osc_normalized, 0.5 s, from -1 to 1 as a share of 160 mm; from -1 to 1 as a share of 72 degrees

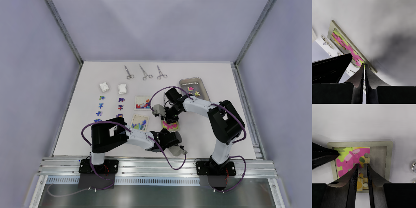R 261 -61 19, -5 49 -87, 100 10 -1, 14. L 205 -49 14, 59 -33 -74, -50 57 -65, 0. Camera -176 0 942, 52 1 -86, 2 -100 0

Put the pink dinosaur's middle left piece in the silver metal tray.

[0.008, 0.005, 0.033, 0.011, -0.006, -0.002, 1.00, 0.000, 0.000, 0.000, 0.000, 0.000, 0.000, 1.00]
